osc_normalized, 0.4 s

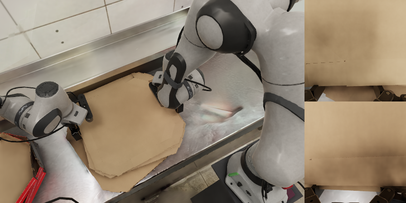R 410 -243 10, -8 -2 -100, 100 -3 -8, 88. L 496 208 24, 0 1 -100, -100 2 0, 88. Camera 6 75 988, 42 -22 -88, -45 -89 0

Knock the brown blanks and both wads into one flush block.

[-0.185, -0.075, -0.013, -0.029, 0.065, -0.006, -1.00, -0.093, 0.163, 0.017, 0.089, 0.018, 0.002, -0.98]
